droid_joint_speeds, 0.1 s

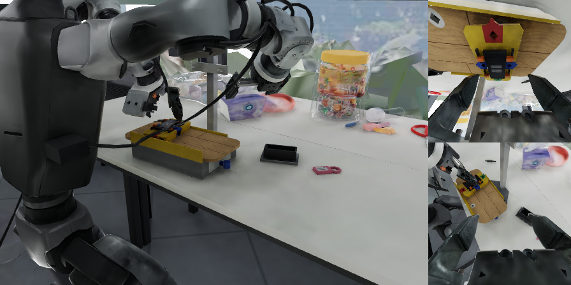R joints -84 -106 83 2 68 8 66, 270 -229 185, 33 66 -68, 89 -45 0, 85. L joints -116 27 -105 -32 5 42 -66, 245 -2 97, 42 7 -91, -21 98 -2, 84. Camera -289 -607 359, 71 59 -38, 64 -77 0

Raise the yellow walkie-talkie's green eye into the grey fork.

[0.00, 0.00, 0.00, 0.00, 0.00, 0.00, 0.00, 0.00, -0.02, -0.12, -0.12, 0.20, 0.08, -0.07, 0.00, 0.00]
